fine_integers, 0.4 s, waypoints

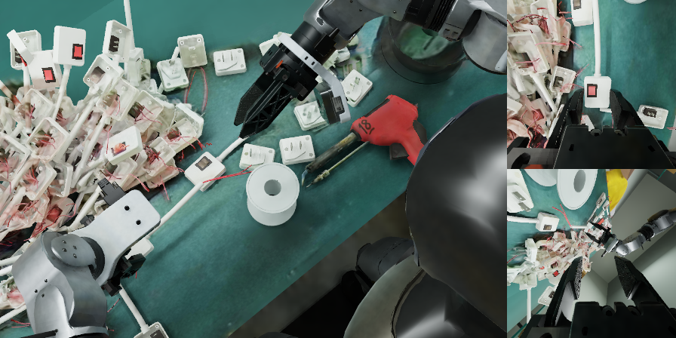R 289 8 148, -10 91 -41, -60 28 75, 46. L 280 196 48, 10 -37 -92, -99 -6 -8, 35. Camera 63 165 770, 27 -20 -94, -62 -78 -1
28926,804,14837,-8438,22863,15242,4579,27999,19613,4846,20878,-20040,4971,3481

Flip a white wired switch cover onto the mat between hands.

28687,2028,14748,-8429,22762,15436,4634,27348,17822,6934,20391,-19404,8982,2462
